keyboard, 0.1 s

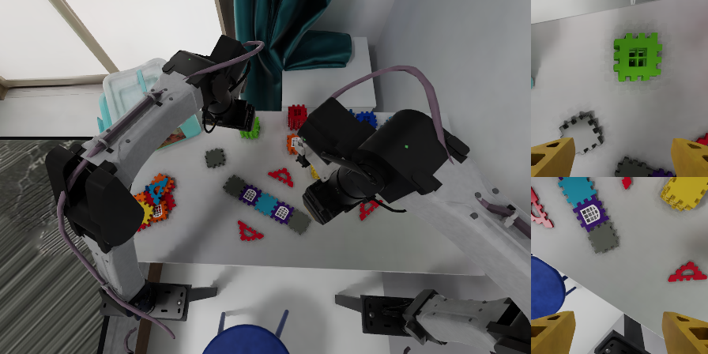R 103 493 151, -8 99 11, 82 0 57, 55. L -104 582 378, 6 96 27, 98 0 -20, 60. Camera 719, -4 93 36, 100 4 0

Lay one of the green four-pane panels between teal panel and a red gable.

R> d25 r14 w4 i1 e4 j1 L> d4 f10 w7
